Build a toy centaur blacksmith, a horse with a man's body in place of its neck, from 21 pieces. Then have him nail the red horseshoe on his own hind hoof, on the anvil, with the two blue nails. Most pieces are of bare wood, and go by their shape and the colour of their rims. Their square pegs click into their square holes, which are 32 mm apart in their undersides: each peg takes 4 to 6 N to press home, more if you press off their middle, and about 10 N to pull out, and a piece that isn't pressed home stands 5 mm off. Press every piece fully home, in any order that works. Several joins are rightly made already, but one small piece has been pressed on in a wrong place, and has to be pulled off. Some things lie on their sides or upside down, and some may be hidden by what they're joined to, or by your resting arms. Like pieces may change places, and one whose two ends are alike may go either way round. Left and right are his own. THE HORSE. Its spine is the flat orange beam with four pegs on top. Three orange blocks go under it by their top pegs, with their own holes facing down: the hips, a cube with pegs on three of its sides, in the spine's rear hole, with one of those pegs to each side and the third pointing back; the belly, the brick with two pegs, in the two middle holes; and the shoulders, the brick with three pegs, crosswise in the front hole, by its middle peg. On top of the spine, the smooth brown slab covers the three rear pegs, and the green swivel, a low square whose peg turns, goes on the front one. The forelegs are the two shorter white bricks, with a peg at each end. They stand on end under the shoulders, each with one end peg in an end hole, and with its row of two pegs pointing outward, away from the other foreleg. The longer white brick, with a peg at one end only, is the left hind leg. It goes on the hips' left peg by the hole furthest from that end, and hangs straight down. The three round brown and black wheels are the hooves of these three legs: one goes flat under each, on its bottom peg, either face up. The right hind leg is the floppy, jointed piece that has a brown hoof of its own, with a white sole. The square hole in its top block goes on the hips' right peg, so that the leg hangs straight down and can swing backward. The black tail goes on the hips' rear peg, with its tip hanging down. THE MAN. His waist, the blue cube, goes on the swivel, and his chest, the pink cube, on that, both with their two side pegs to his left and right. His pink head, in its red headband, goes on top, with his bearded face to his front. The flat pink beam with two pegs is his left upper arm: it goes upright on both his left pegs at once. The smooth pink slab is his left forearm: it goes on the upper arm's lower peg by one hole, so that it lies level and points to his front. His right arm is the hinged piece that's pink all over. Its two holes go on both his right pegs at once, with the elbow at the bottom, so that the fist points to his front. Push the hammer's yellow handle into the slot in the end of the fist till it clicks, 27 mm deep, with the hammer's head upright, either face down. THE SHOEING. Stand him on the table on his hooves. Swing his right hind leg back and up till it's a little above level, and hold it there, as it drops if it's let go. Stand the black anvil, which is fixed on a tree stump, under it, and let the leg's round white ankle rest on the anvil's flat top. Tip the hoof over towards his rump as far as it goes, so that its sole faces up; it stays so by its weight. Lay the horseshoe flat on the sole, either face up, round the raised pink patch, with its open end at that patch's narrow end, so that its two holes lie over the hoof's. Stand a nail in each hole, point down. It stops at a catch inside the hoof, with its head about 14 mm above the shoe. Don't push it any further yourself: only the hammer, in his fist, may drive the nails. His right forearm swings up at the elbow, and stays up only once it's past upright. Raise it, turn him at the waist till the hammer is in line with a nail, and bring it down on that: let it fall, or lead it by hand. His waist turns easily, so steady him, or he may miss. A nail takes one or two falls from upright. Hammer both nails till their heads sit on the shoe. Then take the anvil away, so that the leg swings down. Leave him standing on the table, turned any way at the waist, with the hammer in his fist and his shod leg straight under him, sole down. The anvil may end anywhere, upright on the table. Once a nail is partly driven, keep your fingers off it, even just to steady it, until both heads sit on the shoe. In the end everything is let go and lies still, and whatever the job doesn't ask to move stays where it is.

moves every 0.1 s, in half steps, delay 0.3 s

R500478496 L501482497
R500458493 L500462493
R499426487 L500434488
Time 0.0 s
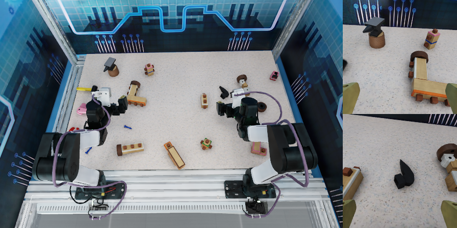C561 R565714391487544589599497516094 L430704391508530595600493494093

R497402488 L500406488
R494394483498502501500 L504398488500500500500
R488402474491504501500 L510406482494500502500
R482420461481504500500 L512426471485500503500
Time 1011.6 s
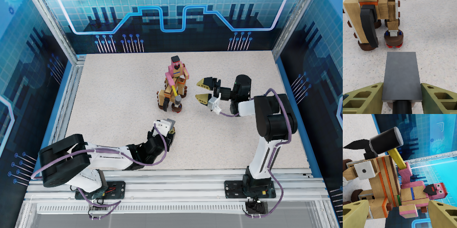C561 R521691388402501519503403523065 L492713352532544584593503463038

L471492485506490498490
L473496491506490498490
L475498495508488497490
L476502499507488496490
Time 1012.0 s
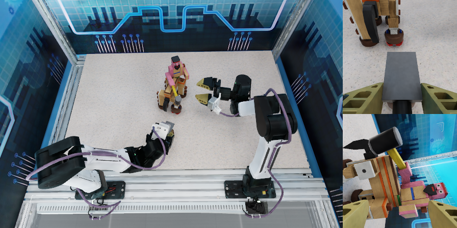C561 R521691388402501519503403523065 L491712349532545584593502464038

L477504498508490497490
L478504500506490498490
L478504500506490498490
L478504500506490498490
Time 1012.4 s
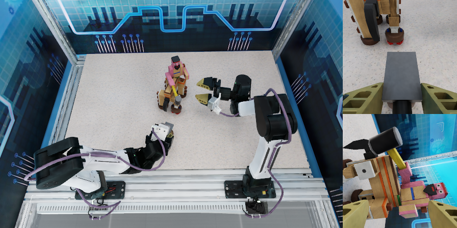C561 R521691388402501519503403523065 L491713348531544584593502464038

L478504500506490498490
L478504500506490498490
L478504500506492498490
L478504500506492498490
L481504500504492500490
L482502502506492501490
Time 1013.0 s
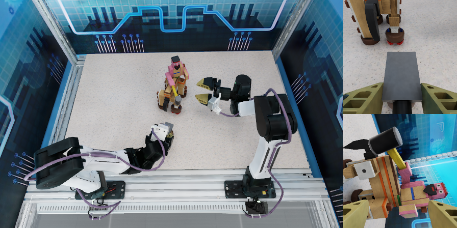C561 R521691388402501519503403523065 L491713348531544584594502465038

L482502502506492501490
L482504502504492502490
L484502501504494502490
L484502501504494502490
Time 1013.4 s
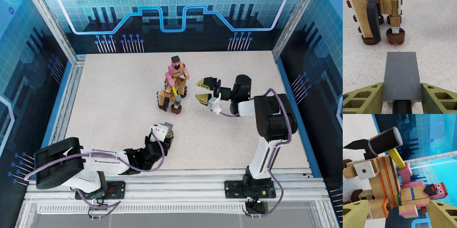C561 R521691388402501519503403523065 L490713348531543585594501465038

L484502501504494502490
L484502501504494502490
L484502501504494502490
L484502501503494501490
L487502501
L491502501
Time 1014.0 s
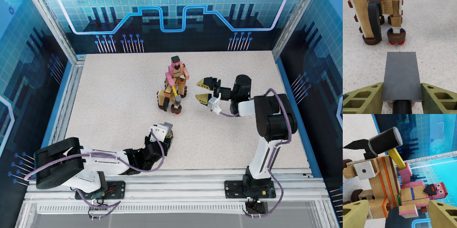C561 R521691388402501519503403523065 L490713348530543585594502466038

L493502500
L493502500
L494502502
L496502500
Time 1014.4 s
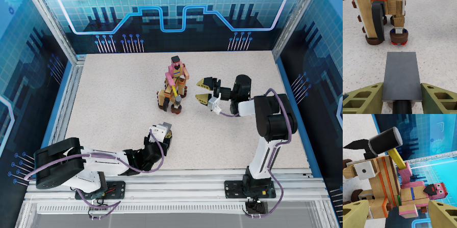C561 R521691388402501519503403523065 L489713348529542586594502467038

L496502500
L496502500
R500500500500500500529 L496502500501498502540
R500500500500500500529 L496502500501498502540
R501500502500500500515 L497502499500500500540
L501504497500502500515
L501504497497502499507
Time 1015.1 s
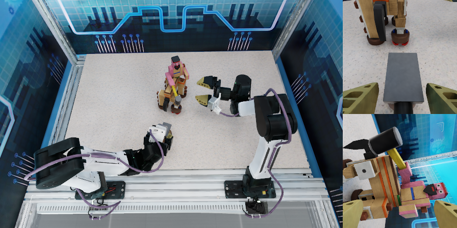C561 R521691388402501519503403523085 L488713348528541587595502468064

L502504496
L504504495
L502502496
L502504496
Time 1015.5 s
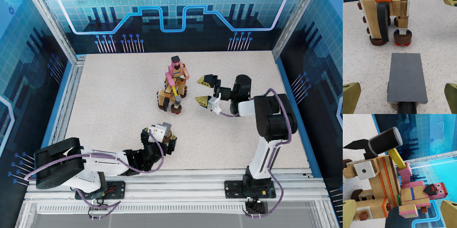C561 R521691388402501519503403523093 L487713349527541587595503470091

L504504495
R517500486 L503486493
R537500472 L501468490
R554502451 L499446484
R562494434 L501432483
R542486443506494501500 L503448486498504504500
R533486448504492500500 L482456502495512508500
R530494450503492501500 L462462515495520510500
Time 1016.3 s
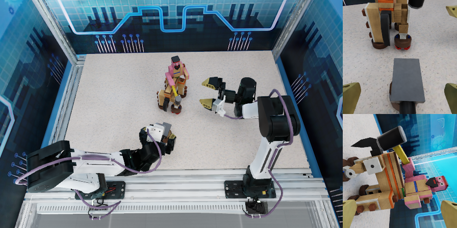C561 R527693385402502521504403525093 L487707348528539588595500469091

R523496454500494500500 L471468514494522509500
R512498466 L475486516497530509500
R498500475500494500500 L480512517495540515500
R496500479500494500500 L470516524495544515500
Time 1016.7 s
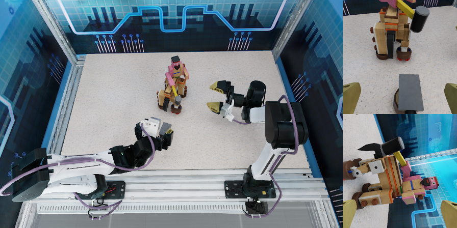C561 R534691380402501521504403523093 L483695350530536588595497469091

R497500481 L480504520499548510500
R497500481 L493496514502554506500
R496498483 L499500510502556503500
R496498483 L501496509503558501500
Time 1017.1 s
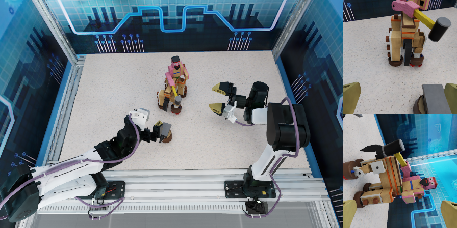C561 R535691378402501521503403522093 L473693357533537587593500464091

R496496483 L504486509506558498500
R496496483 L505478511508560495500
R496496483 L504474514508560495500
R496496483 L501460521512562492500
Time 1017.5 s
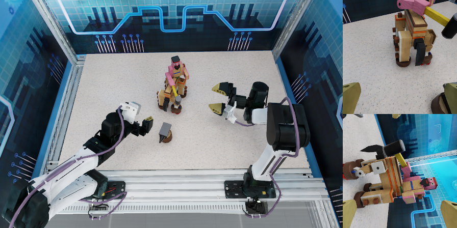C561 R535691378402501521503403522093 L465694363542539582588501453091

R496496483 L500444526518564491500
R497498485 L513444513520556490500
R498500489 L515450505518552491500
R498502494 L513456501515550490500
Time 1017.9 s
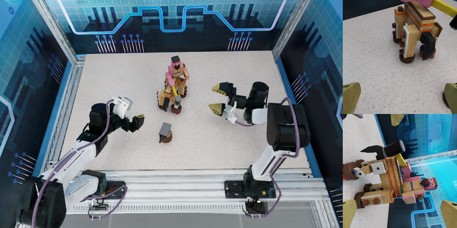C561 R535691377402501520503403522093 L458696369554541573581500441091

R498502497 L502456511513544491500
L500464507511538491500
L511474491506534491500
L511480488502532492500
